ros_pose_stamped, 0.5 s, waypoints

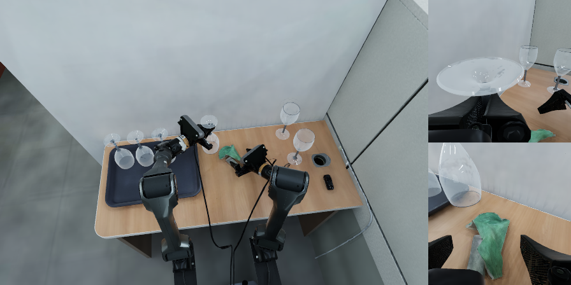R 361 -121 69, 73 50 -46, 56 -83 -1, 92. L 443 -6 200, 54 -82 -18, -84 -55 0, 7. Camera -173 26 1047, 54 -4 -84, -11 -99 -3
right_pose: {position: {x: 0.3606, y: -0.1207, z: 0.0689}, orientation: {x: -0.819, y: -0.247, z: -0.494, w: 0.156}}
right_gripper: {position: 0.0920}
left_pose: {position: {x: 0.4426, y: -0.0064, z: 0.1998}, orientation: {x: 0.676, y: -0.364, z: 0.563, w: 0.306}}
left_gripper: {position: 0.0069}

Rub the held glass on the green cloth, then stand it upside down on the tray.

right_pose: {position: {x: 0.3734, y: -0.1206, z: 0.0221}, orientation: {x: -0.866, y: -0.245, z: -0.418, w: 0.124}}
right_gripper: {position: 0.0596}
left_pose: {position: {x: 0.4422, y: -0.0068, z: 0.2006}, orientation: {x: 0.675, y: -0.365, z: 0.564, w: 0.305}}
left_gripper: {position: 0.0000}
